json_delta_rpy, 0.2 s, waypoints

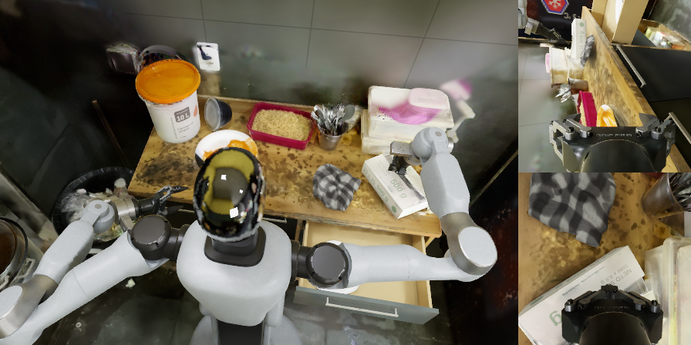R 521 -469 114, 36 13 -92, 93 0 36, 0. L 270 252 130, 59 -71 -38, -24 29 -93, 99. Camera -360 -113 1205, 58 10 -81, 16 -99 0

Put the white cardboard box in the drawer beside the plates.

{"right": {"position": {"x": 15.1, "y": -1.9, "z": 0.0}, "rotation": {"roll": -0.9, "pitch": -0.6, "yaw": 1.0}}, "left": {"position": {"x": 0.0, "y": 0.0, "z": -0.1}, "grip": 0.98}}
